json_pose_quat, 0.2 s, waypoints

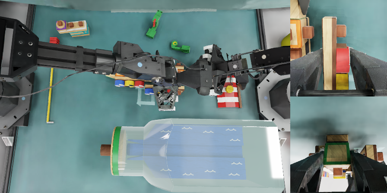R 79 -148 42, 3 70 -71, -100 4 0, 31. L 27 -80 45, 0 -27 -96, -100 1 -1, 29. Camera -126 4 667, 21 -1 -98, 1 -100 1
{"right": {"position": [0.079, -0.148, 0.042], "rotation": [0.276, -0.642, 0.665, 0.263], "gripper": 0.031}, "left": {"position": [0.027, -0.080, 0.045], "rotation": [0.093, 0.695, -0.706, 0.098], "gripper": 0.029}}

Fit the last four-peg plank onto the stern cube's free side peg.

{"right": {"position": [0.079, -0.148, 0.041], "rotation": [0.278, -0.644, 0.662, 0.263], "gripper": 0.000}, "left": {"position": [0.035, -0.079, 0.043], "rotation": [0.089, 0.696, -0.705, 0.099], "gripper": 0.000}}
